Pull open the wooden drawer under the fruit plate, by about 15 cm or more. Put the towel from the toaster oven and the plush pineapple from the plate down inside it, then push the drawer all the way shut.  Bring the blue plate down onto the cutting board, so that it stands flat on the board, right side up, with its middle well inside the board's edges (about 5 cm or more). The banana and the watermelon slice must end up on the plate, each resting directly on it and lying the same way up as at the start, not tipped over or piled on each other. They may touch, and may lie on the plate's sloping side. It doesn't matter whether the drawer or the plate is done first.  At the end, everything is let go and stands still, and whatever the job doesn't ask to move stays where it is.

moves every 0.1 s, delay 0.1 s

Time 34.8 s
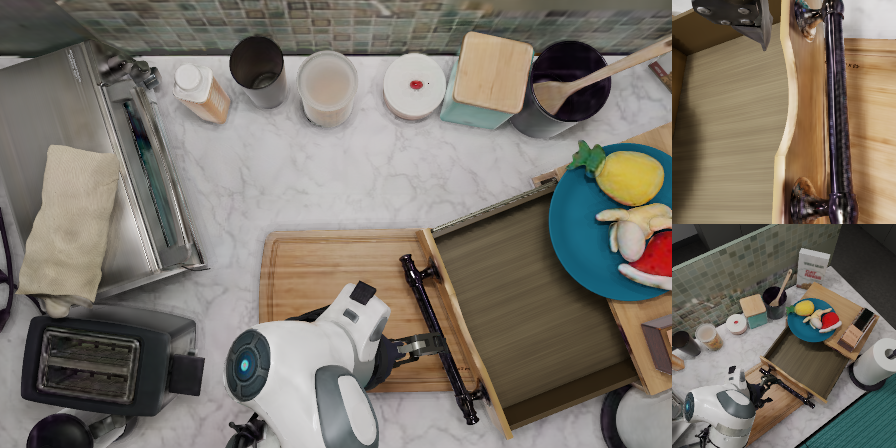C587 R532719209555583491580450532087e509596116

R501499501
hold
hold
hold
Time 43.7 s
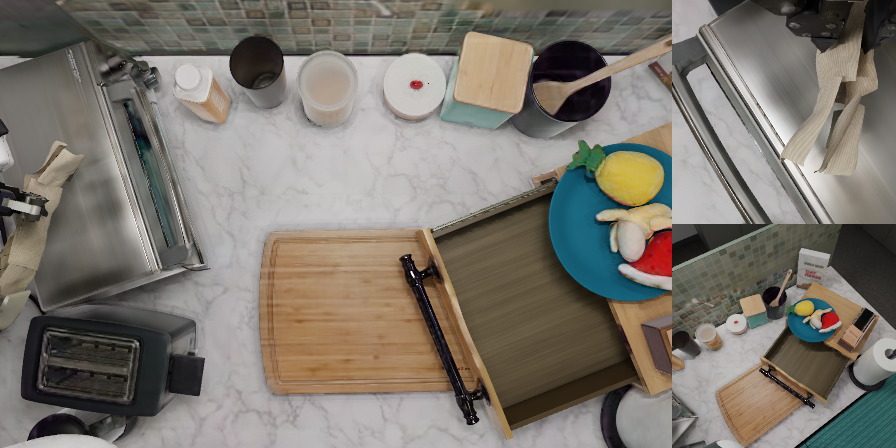C587 R402683263500600500596500473016e473621170

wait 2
R504500502e501499500
R512501506500498499490e505497500
R526502513500497500490e511494501
R542503521501495500490e518490500
R560505526501493500490e526485498
R577507529501491500490e533480495
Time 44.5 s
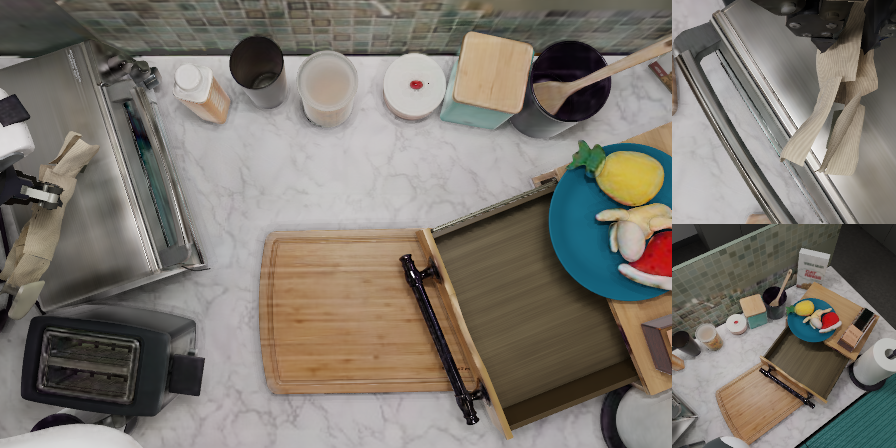C587 R409683267500600499597500474015e476621172

R591507528502489500490e539474489
R603508525502487500490e544470483
R614510519503486500490e547466476
R622512510503485500490e548464470
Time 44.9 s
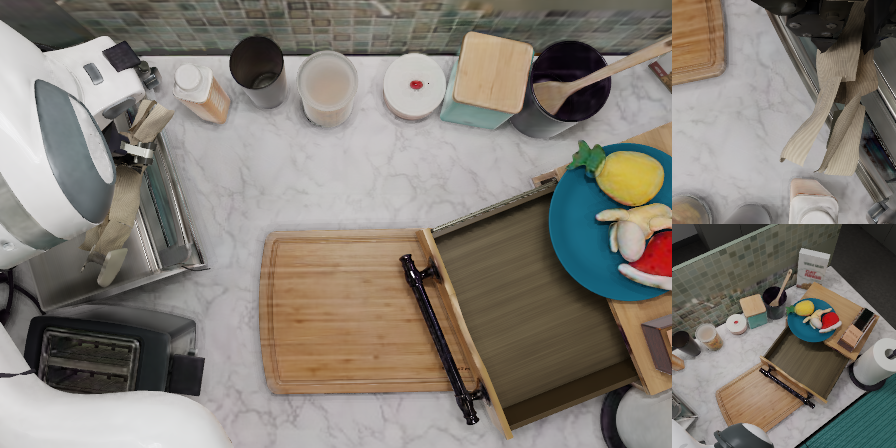C587 R435686279500600499598500481015e485617173

R629515500503484500490e548463463
R633517488503483500490e546464457
R634520475503482500490e543465451
R633522463503482499490e539466446
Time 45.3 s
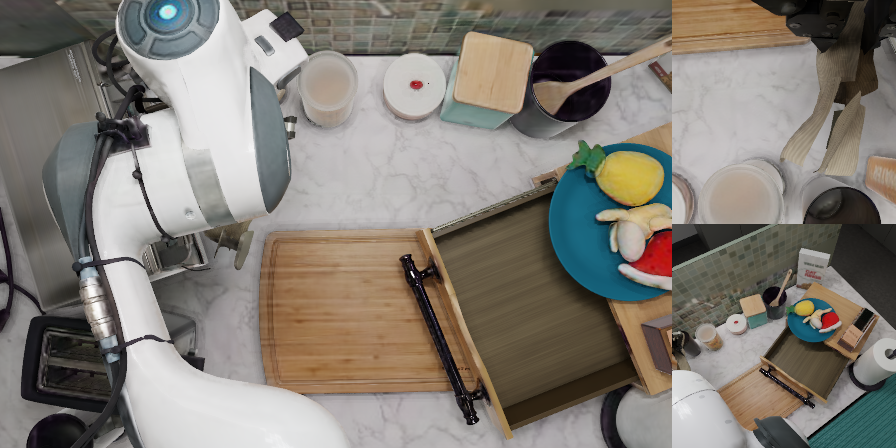C587 R480690283499600499600501495015e500610167

R630524451503482499490e534468442
R623525441503482499490e527471439
R614527432503482499490e521474437
R604527425503482498490e513477436
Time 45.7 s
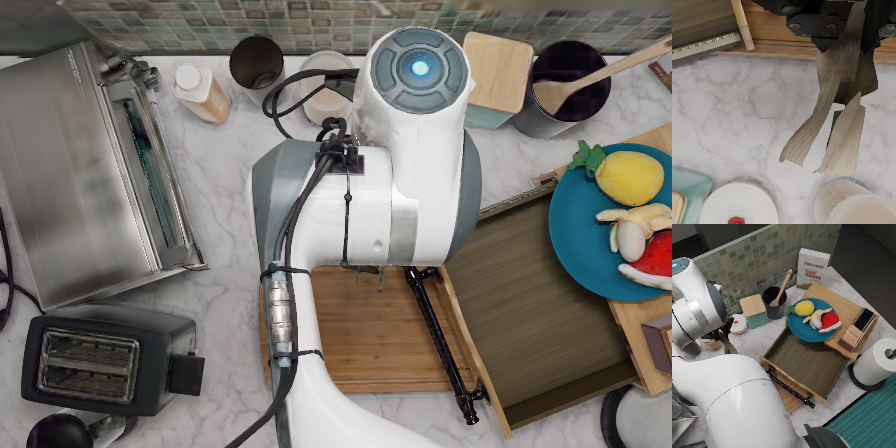C587 R521696272498600499600502509015e511603157

R592528421503482498490e507480437
R580528418503483498490e501482439
R569527419503484498490e496485442
R558526421503485498490e492488446
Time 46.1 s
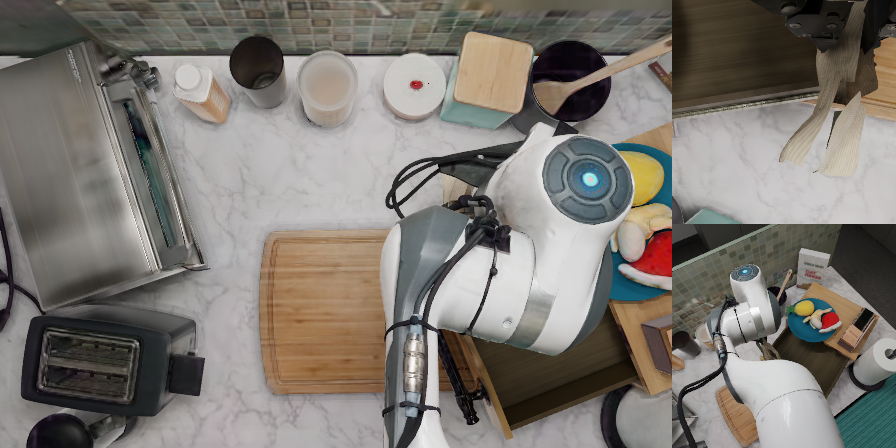C587 R549704252498600498597503522015e515599145

R548524426503486498490e489490450
R538522434503487498490e487492456
R527519443503488497490e486494461
R518515455503490497490e486495467
